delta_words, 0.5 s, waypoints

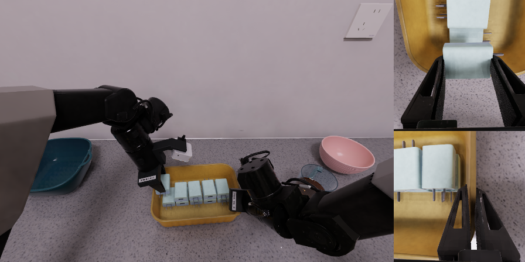R 116 428 254, -16 73 66, 99 16 6, 7. L -91 394 273, 24 97 3, 10 0 -99, 47. Camera 489, 0 64 77, 100 0 0

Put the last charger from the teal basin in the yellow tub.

R tipaway 0 close 6 L down 10 cw 2 close 45
